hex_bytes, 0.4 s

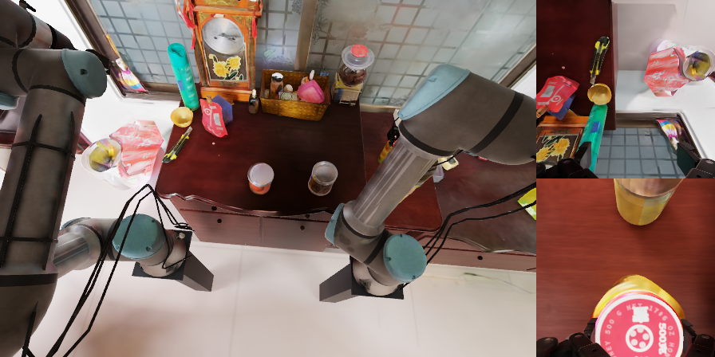R 555 941 646, 1 100 0, -100 1 8, 80. L -447 530 588, 4 87 48, -100 0 8, 87. Camera 957, 2 89 46, 100 -2 0

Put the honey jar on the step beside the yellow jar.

8087F86CB8067E67FF000800800800800800800000
